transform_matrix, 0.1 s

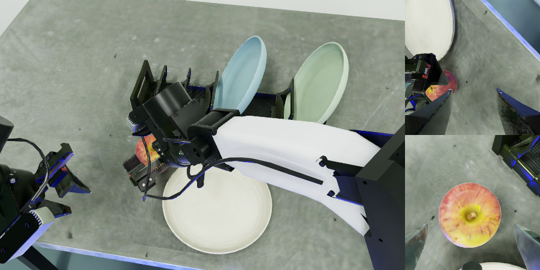R 311 103 57, 35 46 -82, 80 -61 0, 88. L 167 193 129, 37 -42 -83, -56 62 -56, 44. Camera -36 -38 614, 59 10 -80, 17 -99 0
right matrix: 0.495 0.796 0.350 0.311 0.651 -0.606 0.458 0.103 0.576 0.001 -0.817 0.057; gripper: 0.088
left matrix: -0.743 -0.555 0.373 0.167 -0.669 0.615 -0.417 0.193 0.002 -0.560 -0.829 0.129; gripper: 0.044

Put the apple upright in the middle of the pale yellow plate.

right matrix: 0.492 0.795 0.355 0.315 0.643 -0.607 0.467 0.111 0.587 -0.002 -0.809 0.052
